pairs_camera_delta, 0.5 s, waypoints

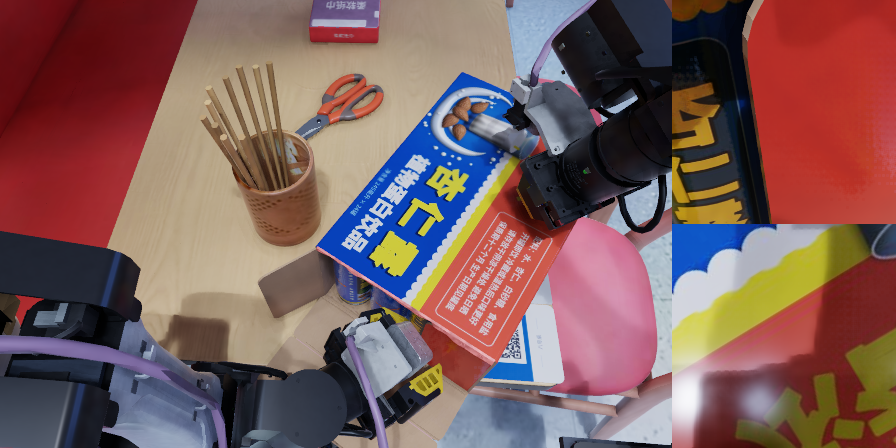R 216 -28 503, -9 22 97, 91 -38 17, 0. L 87 137 518, 82 -30 49, 52 73 -43, 53. Camera 581, -5 -51 -86

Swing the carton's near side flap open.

R: position x=+0 y=+0 z=+0 | L: position x=+27 y=+9 z=-26 rotation rx=+1.1 ry=+3.1 rz=-0.8 grip=-1
